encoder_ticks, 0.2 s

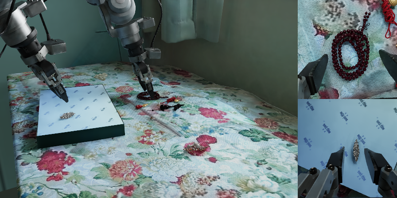R joints 36 69 -96 132 141 20 66, 326 -3 92, 41 12 -90, 25 -97 -1, 32. L joints -33 -71 100 -71 -149 26 -33, 626 105 20, 27 -4 -96, -13 -99 1, 72. Camera 219 -740 367, 41 84 -37, 90 -44 0
2463,2828,957,3553,3657,2278,2794,32,1672,1242,3189,1235,357,2345,1674,72

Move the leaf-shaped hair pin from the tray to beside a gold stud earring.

2463,2828,957,3553,3657,2278,2794,33,1672,1244,3191,1234,359,2346,1676,72
